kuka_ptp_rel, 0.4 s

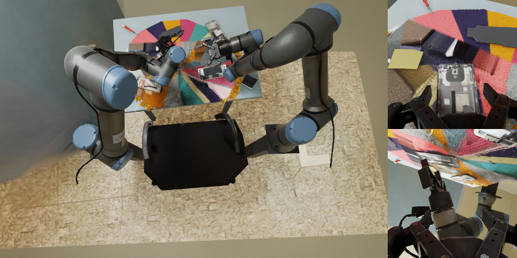R joints -52 -130 -118 36 146 134, 417 -35 150, -14 95 -28, -92 -23 -30, 88. L joints -124 -120 -115 -18 121 -60, 499 149 32, 49 29 -82, 50 -86 -1, 87. Camera -178 -7 1118, 22 0 -98, -3 -100 -1

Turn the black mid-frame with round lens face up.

R: PTP_REL {A1 -0.01, A2 1.10, A3 -0.03, A4 -1.10, A5 0.01, A6 -0.01}
L: PTP_REL {A1 -0.01, A2 1.35, A3 0.28, A4 -1.65, A5 0.00, A6 -0.02}
L: GRIP(87.6)
